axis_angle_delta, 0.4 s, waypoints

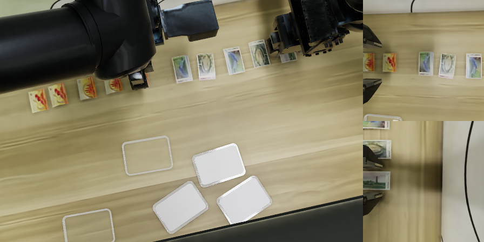R 412 -220 16, 7 0 -100, 1 -100 0, 38. L 413 52 70, 0 0 -100, -100 -1 0, 48. Camera 158 25 897, 18 -4 -98, -20 -98 0

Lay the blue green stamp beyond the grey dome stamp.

right position: -0.1 -0.1 5.5; rotation: -0.81 0.58 0.07 0.2; gripper: 3.8
left position: 0.0 0.0 0.0; gripper: 4.9
